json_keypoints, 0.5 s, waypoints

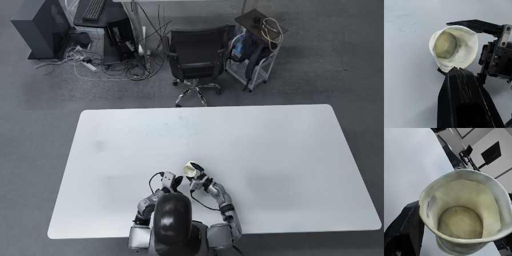R 332 -32 104, 66 75 -5, 49 -38 78, 65. L 277 6 136, 72 -58 -37, -53 -81 24, 0. Camera -105 -48 1196, 53 0 -85, -1 -100 -1
{"right": {"points": [253.4, -122.6, 110.7, 311.4, -16.5, 70.8, 353.4, -48.5, 137.5]}, "left": {"points": [190.4, 75.3, 181.2, 271.8, -2.6, 138.8, 282.4, 13.7, 134.0]}}

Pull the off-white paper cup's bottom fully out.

{"right": {"points": [250.5, -142.9, 86.5, 319.1, -39.0, 63.0, 344.5, -71.8, 132.9]}, "left": {"points": [206.4, 46.8, 177.4, 282.0, -31.3, 125.6, 293.4, -15.2, 122.0]}}
